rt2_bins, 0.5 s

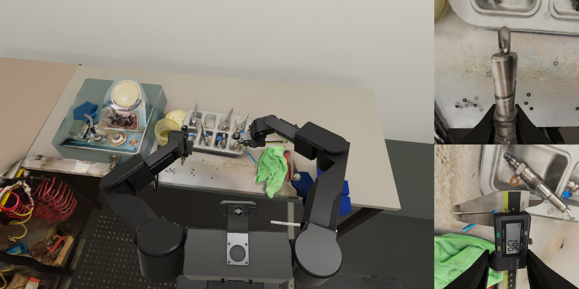R 547 -98 106, 18 4 -98, 98 8 19, 37. L 483 228 84, 7 -2 -100, -9 -100 2, 19. Camera -126 38 1175, 52 3 -85, 4 -100 -1

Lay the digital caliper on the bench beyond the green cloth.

0 162 96 126 130 113 142 185 121 129 100 127 130 133 241
